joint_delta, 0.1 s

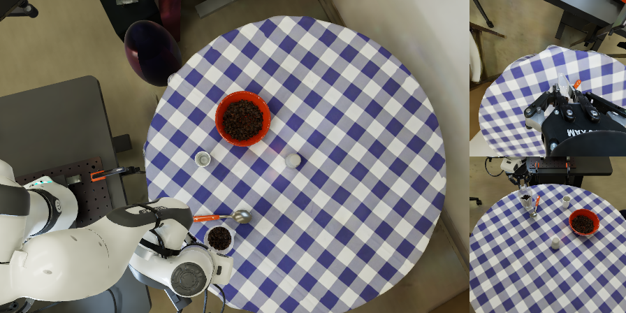R joints -13 13 -15 -150 10 161 -55, 377 -210 99, 0 0 -100, -32 95 0, 25. Camera 512 -52 1332, 1 6 -100, 97 -25 0

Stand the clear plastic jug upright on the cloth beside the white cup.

R544414475470431448598475
